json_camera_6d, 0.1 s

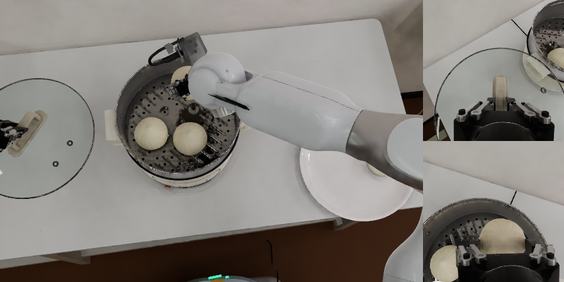R -52 -136 1074, -21 -11 97, 88 -44 15, 76. L -407 -28 990, 23 -10 97, 87 47 -15, 18. Camera 1241, 0 -31 -95
{"right": {"position": [-0.052, -0.136, 1.074], "rotation": [-0.414, -0.890, -0.189, 0.885, -0.443, 0.146], "gripper": 0.076}, "left": {"position": [-0.407, -0.028, 0.990], "rotation": [0.441, -0.876, -0.196, 0.868, 0.472, -0.152], "gripper": 0.018}}

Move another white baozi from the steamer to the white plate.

{"right": {"position": [-0.012, -0.132, 1.072], "rotation": [-0.390, -0.903, -0.183, 0.900, -0.415, 0.130], "gripper": 0.074}, "left": {"position": [-0.407, -0.028, 0.990], "rotation": [0.440, -0.876, -0.197, 0.869, 0.471, -0.152], "gripper": 0.000}}
